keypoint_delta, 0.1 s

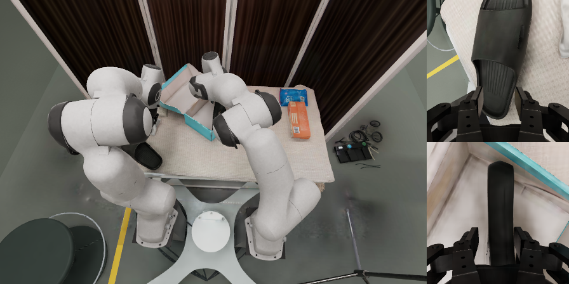R 40 1033 815, 13 99 2, 98 -12 -13, 40. L -306 958 562, -23 88 -40, 45 47 76, 36. Camera 1106, 2 88 47, 100 -2 0

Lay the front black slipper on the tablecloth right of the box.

R499499501541495494462504504 L500500500500500500500500500
